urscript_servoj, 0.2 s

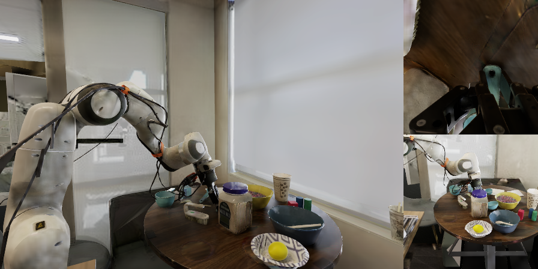R joints 19 10 1 -119 -32 130 75, 588 135 18, 24 -32 -92, 56 81 -14, 22. Camera 154 -576 390, 44 90 -6, 90 -44 0
servoj([0.3311, 0.1659, 0.0177, -2.0727, -0.5570, 2.2774, 1.3076])
rq_move(190)

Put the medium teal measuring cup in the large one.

servoj([0.3692, 0.0687, 0.0504, -2.1153, -0.5215, 2.2056, 1.3415])
rq_move(254)
